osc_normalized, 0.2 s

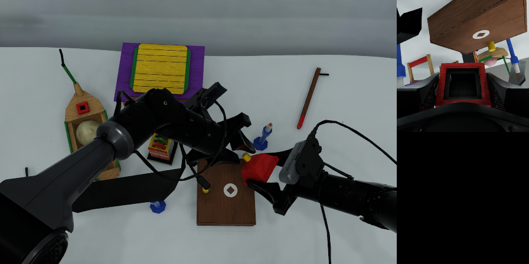R 343 -97 126, 33 79 -52, -85 48 20, 62. L 368 -54 161, -4 -72 -69, -37 66 -66, 33. Camera 163 18 791, 36 2 -93, 6 -100 0

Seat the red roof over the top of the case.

[0.000, 0.000, 0.000, 0.000, 0.000, 0.000, 0.59, 0.000, -0.026, -0.030, 0.000, 0.000, 0.000, 0.36]
